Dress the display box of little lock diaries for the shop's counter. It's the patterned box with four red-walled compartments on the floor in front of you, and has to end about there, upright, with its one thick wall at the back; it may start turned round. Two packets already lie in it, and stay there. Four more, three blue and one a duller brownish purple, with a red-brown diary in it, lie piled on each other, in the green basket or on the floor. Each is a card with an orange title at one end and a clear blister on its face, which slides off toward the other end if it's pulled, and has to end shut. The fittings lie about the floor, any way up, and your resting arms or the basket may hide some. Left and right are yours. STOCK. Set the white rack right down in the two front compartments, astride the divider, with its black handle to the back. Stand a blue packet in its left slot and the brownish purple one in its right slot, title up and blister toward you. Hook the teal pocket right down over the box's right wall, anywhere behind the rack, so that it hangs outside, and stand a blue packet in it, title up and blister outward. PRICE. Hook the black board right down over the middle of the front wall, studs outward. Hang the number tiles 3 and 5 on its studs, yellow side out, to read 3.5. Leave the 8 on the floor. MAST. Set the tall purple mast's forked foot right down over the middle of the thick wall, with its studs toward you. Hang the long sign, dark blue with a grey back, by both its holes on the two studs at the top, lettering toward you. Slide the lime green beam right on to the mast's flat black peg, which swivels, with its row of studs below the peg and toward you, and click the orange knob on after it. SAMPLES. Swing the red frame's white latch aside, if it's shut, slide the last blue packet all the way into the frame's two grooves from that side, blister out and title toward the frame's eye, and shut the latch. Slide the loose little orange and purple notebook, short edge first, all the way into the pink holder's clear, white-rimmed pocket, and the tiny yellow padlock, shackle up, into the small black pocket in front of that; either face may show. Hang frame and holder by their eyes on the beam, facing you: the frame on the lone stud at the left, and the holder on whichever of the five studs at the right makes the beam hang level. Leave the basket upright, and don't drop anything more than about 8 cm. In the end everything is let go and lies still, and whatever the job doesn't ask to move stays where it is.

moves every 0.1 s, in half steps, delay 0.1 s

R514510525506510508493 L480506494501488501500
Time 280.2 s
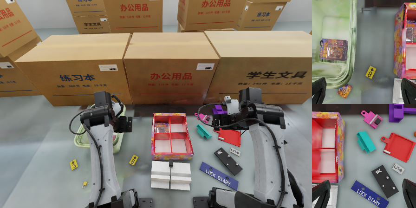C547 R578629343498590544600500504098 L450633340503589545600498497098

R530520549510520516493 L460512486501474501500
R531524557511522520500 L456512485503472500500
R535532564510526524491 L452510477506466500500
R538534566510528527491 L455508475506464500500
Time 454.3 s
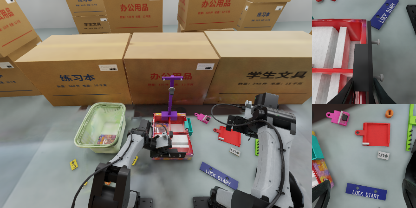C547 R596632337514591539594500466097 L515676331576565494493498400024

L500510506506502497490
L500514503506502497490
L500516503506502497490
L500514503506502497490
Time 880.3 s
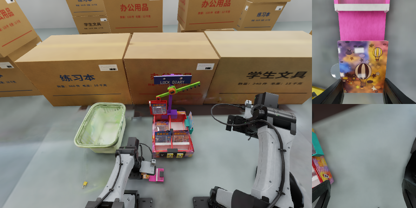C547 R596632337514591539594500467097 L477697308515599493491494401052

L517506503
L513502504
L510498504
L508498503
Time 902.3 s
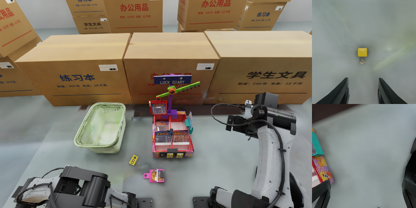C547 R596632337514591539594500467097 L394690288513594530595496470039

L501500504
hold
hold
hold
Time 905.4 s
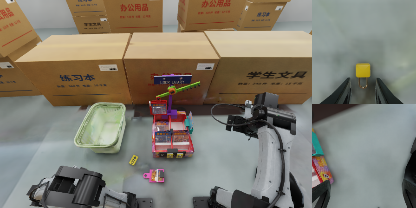C547 R596632337514591539594500467097 L395704291514594531595496469013

L524470496497500489487
L518440493496500490490
L538410507494516500490
L557386525496532510490
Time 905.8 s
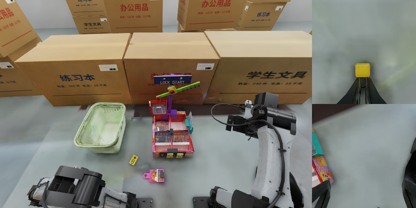C547 R596632337514591539594500467097 L398701291520594529594490468010

L588378537497544514490
L600382535496550513490
L609396527496552510490
L610406522496552507490
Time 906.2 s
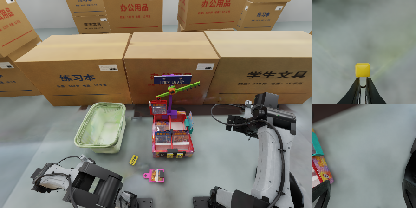C547 R596632337514591539594500467097 L411683299517596524584499447010

L610414520497554508490
L609416518499554510490
L603428515501550510490
L596438511503546508490
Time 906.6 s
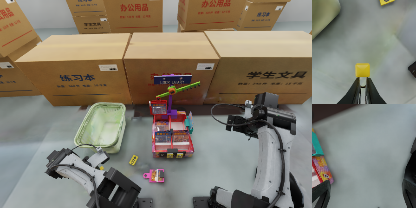C547 R596632337514591539594500467097 L428671305518597518566502425010

L576452506501536507490
L574462506503536506490
L576468508506538506490
L566472507506532506490
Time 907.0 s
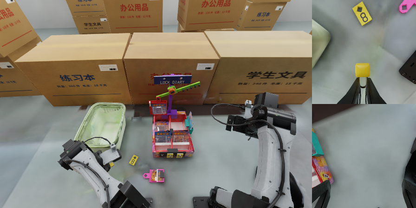C547 R596632337514591539594500467097 L441667309519597515548504412010

L571482506507534504490
L578494507507536501490
L569498504506530500490
L571508506506528497490
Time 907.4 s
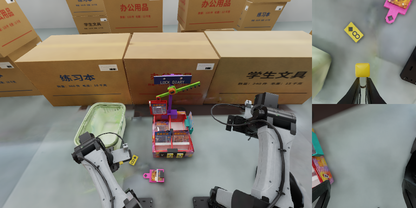C547 R596632337514591539594500467097 L454665311520597513527507404010

L571516511508526497490
L572522513510526496490
L569526513510522493490
L566532515508518492490
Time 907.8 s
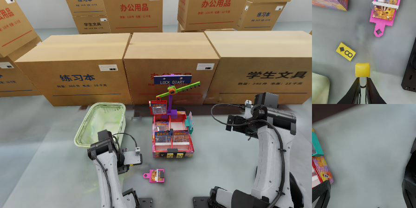C547 R596632337514591539594500467097 L466670311523597508510506401010

L571540514508520489490
L557530514508514489490
L552532513508508489490
L554538511506506489490
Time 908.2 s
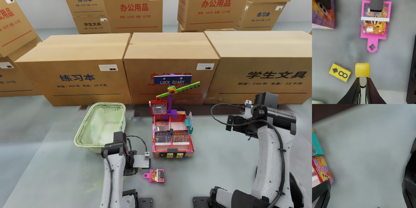C547 R596632337514591539594500467097 L475678311527596503499504400010

L564550504501508487490
L551538506501504487490
L544534507501500487490
L537530508500498489490
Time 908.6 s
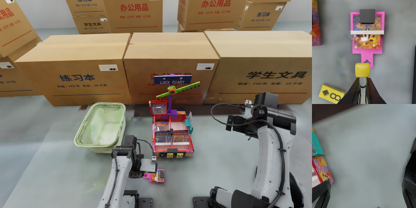C547 R596632337514591539594500467097 L483687309530595497493499400010

L537532503499500490490
L534526503499498490490
L530520504500498492490
L524512507503496492490
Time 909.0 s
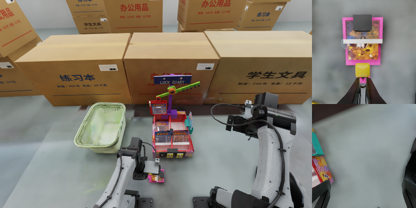C547 R596632337514591539594500467097 L487693307530595493492495400010

L523508508503496492490
L521504507504498493490
L524504504503498492490
L524506504503498492490
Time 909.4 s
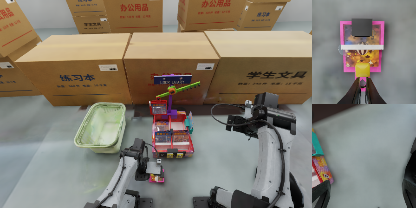C547 R596632337514591539594500467097 L489696307531595492492494400010

L524506504501498493490
L520502506504498493490
L516496507504498493490
L510494507504498493490
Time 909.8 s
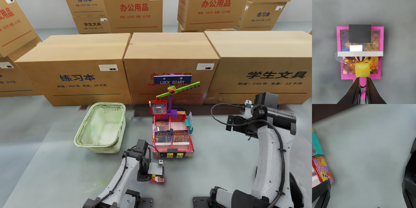C547 R596632337514591539594500467097 L491697306531595492493494400010

L510492507504498493490
L510492507504500493490
L511492506504500493490
L508492506504500493490
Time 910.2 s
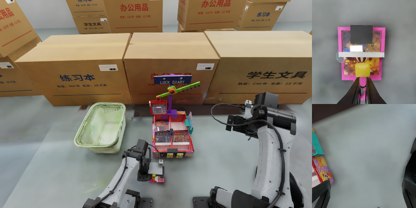C547 R596632337514591539594500467097 L491697307532595492493494400010

L507494504504500496490
L504496501
L501498501
hold
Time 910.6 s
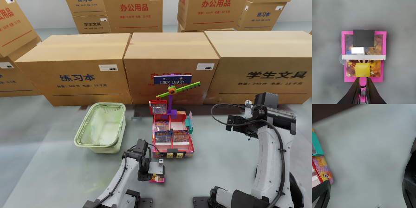C547 R596632337514591539594500467097 L492696307534594494494496400010

hold
hold
L507506501
L513510501500504500490
L514514503
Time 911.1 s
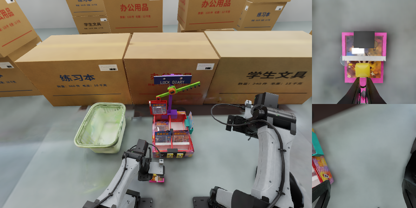C547 R596632337514591539594500467097 L493697307534594494492497400010

L510512504
L510512504
L511512503
L508510500500500500490
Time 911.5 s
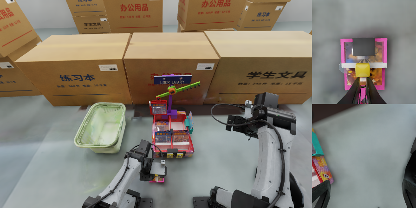C547 R596632337514591539594500467097 L495698307534594494491497400010

L507510499
L507508499499498501490
L506506500
L501504501
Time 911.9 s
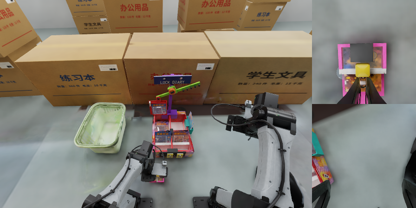C547 R596632337514591539594500467097 L497699307534594494490497401010

L499504501
L499504501
L497504500
L497504500
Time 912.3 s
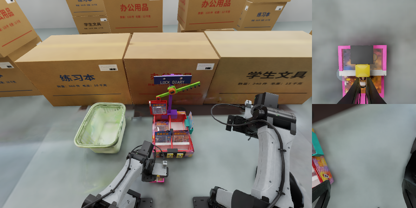C547 R596632337514591539594500467097 L497699307534594494491497400010

L497504500
L497504500
L497502500
hold
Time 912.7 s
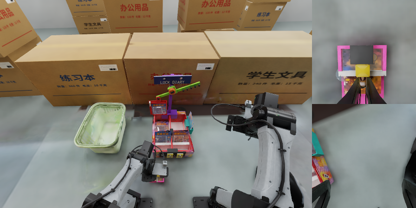C547 R596632337514591539594500467097 L497699307534594493491496400010

hold
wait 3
L497502503500500503514
L499500504
L504500504
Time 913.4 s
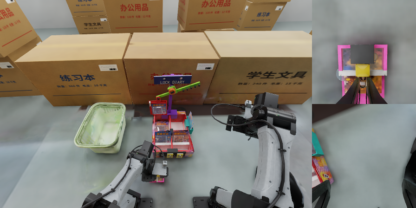C547 R596632337514591539594500467097 L497700307533594493491496400022

L510500504503500500489
L514498506503500500489
L516498507501500499494
L516498507
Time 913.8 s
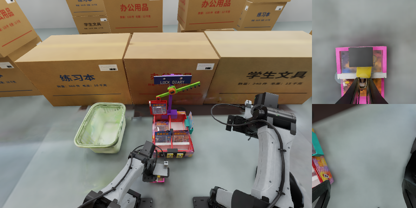C547 R596632337514591539594500467097 L498700306533594492490495401013

L516496507
L518494507
L518494507
L514494508
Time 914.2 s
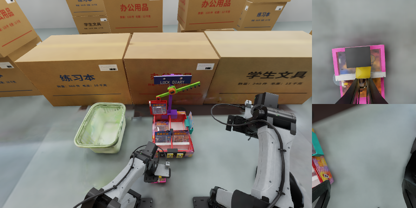C547 R596632337514591539594500467097 L500701306532594491490494401013

L510494510
L507494510
L506494508
L504494510
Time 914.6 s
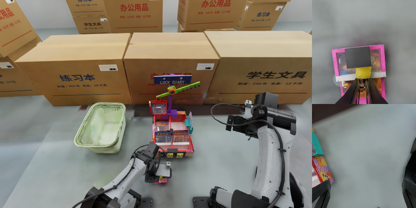C547 R596632337514591539594500467097 L501701306532594491491494401013

L504494510
L504494510
L504494510
L506494508
L504494507
L501496504
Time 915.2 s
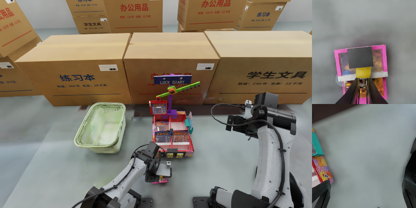C547 R596632337514591539594500467097 L501700307533594493491495401013

hold
hold
hold
L499500499500500500487
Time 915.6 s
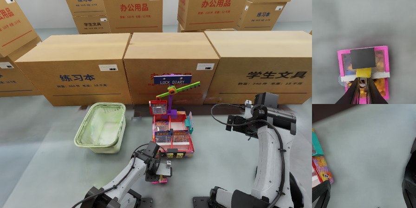C547 R596632337514591539594500467097 L501700307533594493491496401013

L500500500500500500487
L500500500500496500490
L499500499500492500490
L499500499500488500490
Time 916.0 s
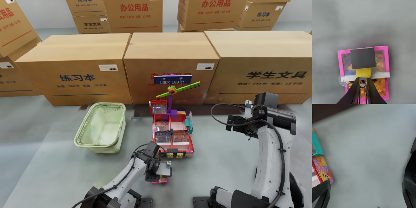C547 R596632337514591539594500467097 L501700307533594493492495400011

L499500499500486500490
L499502496500486500490
L499504493500486500490
L499506493500490500490
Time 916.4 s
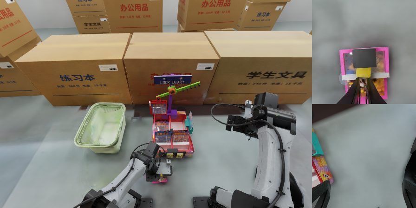C547 R596632337514591539594500467097 L501699308534594496498496400011

L497508492500494500490
L499510493
L499510493
L497508494
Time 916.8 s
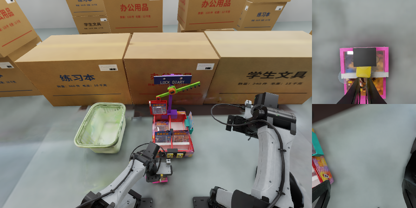C547 R596632337514591539594500467097 L501699307534594496501496400011

L497506494
L497504497
hold
hold
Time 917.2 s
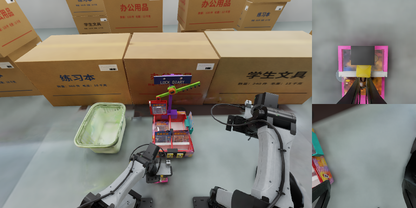C547 R596632337514591539594500467097 L501700307534594497501496400011

hold
hold
L500502500
L503500503
L503502503
L503502503
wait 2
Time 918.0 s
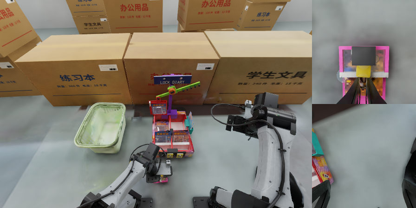C547 R596632337514591539594500467097 L501700307534594497501497400011

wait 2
L501500501499500501514
hold
L504500501
L507496504501498499489
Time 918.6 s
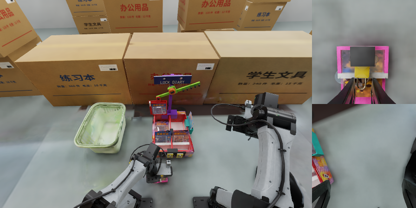C547 R596632337514591539594500467097 L501701307533594496501495400023

L508494506503498500488
L508494506503498500493
L508494506
L507494507
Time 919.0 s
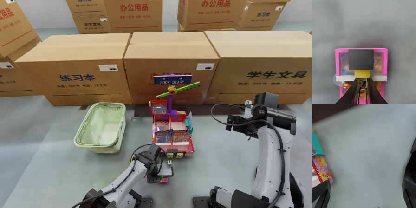C547 R596632337514591539594500467097 L502701306533594496501495400012

L510492507
L511492508
L513492507
L513492507
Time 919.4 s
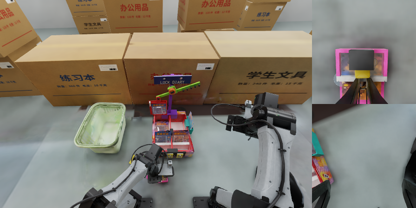C547 R596632337514591539594500467097 L503701306532595496502495400012

L513494507
L513494507
L510494507
L507494507
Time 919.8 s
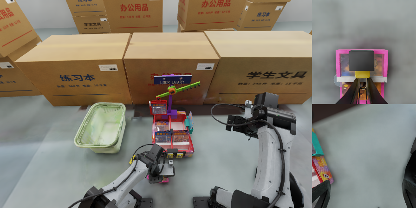C547 R596632337514591539594500467097 L504701306532595496502495400012

L507494507
L507494507
L506494506
L506494506
L506494506
L506494506
L503496503
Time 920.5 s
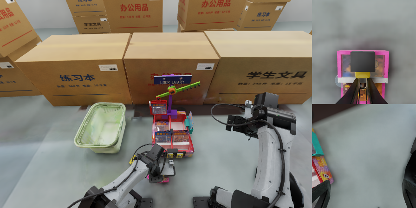C547 R596632337514591539594500467097 L504700307533594497502496400012

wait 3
L501498499
L503496500
L503496500
L504496499
L504498499
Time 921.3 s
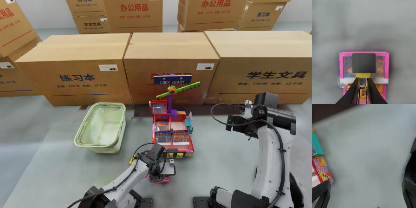C547 R596632337514591539594500467097 L505700308534594498502497400012

L506500497
L506500497
L506502497
L504502499
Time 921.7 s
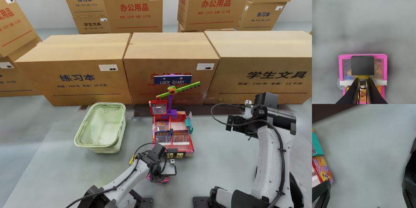C547 R596632337514591539594500467097 L506699307534594497501497400012

L504502499
hold
hold
hold
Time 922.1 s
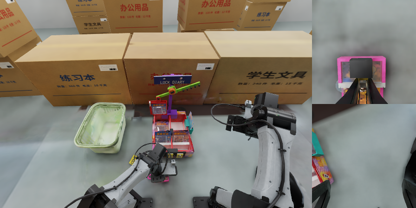C547 R596632337514591539594500467097 L507699307534594497501496400012

hold
L493504490494500503513
L486506480489500506513
L480484483490500504508
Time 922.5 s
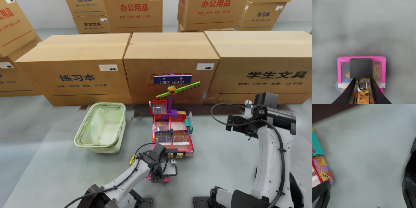C547 R596632337514591539594500467097 L507700307533594496502495400024

L477462489494500503500
L483448497500500500500
L486444500504502496500
L487462496
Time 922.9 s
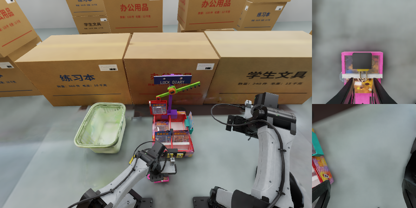C547 R596632337514591539594500467097 L505692308534594498503497400025

L486478492
L489490489
L491494489
L496496490
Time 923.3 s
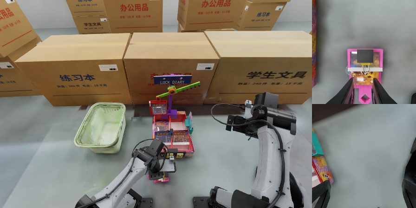C547 R596632337514591539594500467097 L504690308533594497502496400025

L497496492
L499496493
L497496494
L499496496
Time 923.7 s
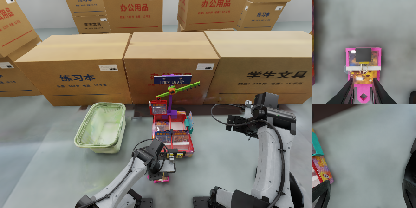C547 R596632337514591539594500467097 L504690307533594496502495400025

L500498497
hold
hold
hold
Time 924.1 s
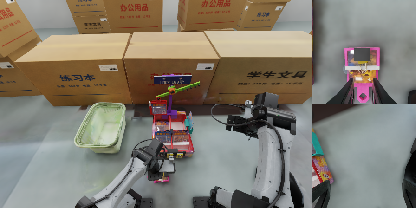C547 R596632337514591539594500467097 L504690307534594496501495400025

hold
R475514494496486499500 L483488500499486501506
R448530487492472497500 L465476499499472504506
R443534483492470497500 L462474499497470506500
R439534479492464494500 L460470503497464506510
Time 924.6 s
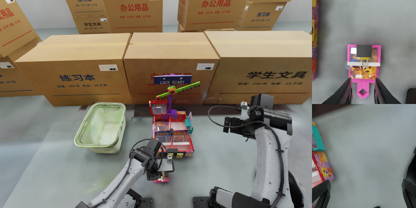C547 R590636336510592537597499476097 L501686307535594500509496401030

R439534479493460493500 L456472507494458506510
R450530485493466493500 L460480509496464507505
R449532483493464493500 L458476511497460506509
R446536483493460490500 L455474511497456506509
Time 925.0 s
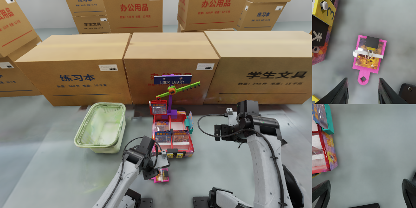C547 R580641333505594534600497494097 L496681309535593505526495404044

R456530485494466492500 L462480510499464507505
R456530482494464492500 L460476511500462506509
R452532480494460492500 L455476511499458507509
R438542475492452492495 L445470518500448506513
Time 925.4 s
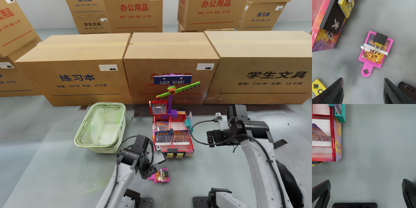C547 R571646330502595531599494514097 L489676311534593512544495410057

R433544473492448492500 L443466520500446506509
R436542476492448492500 L443466520499444504514
R439542476493448490500 L443466520499444504509
R441540477493448490500 L441468520499444504514
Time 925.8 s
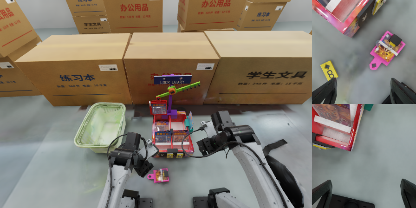C547 R558653326496597525590492542093 L481669314530593523566497425074

R441540475494448492500 L439468521499444504510
R441540475494450492500 L439468521499444504515
R441542475494450492500 L438468523499444504510
R439542476494448492500 L435468523499444504510
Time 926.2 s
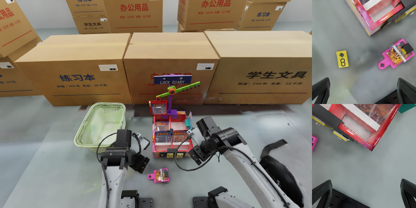C547 R547660321494598519574492566093 L472662317523592533584498446093

R441544477493448490500 L432470526497444503505
R438548477491448489500 L431470527497444503500
R436550476491448489500 L431468527499444504500
R435550475491448489500 L428466527500444503500
